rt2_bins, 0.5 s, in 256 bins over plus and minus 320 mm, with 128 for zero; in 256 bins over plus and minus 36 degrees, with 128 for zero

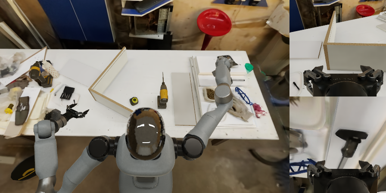R 639 -700 96, 12 -54 -83, 97 23 0, 93. L 303 446 229, 74 -34 -58, -42 -91 0, 102. Camera -143 -5 1230, 47 2 -88, 2 -100 -1

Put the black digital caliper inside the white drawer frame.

0 128 127 125 128 128 128 26 128 128 128 128 128 128 0
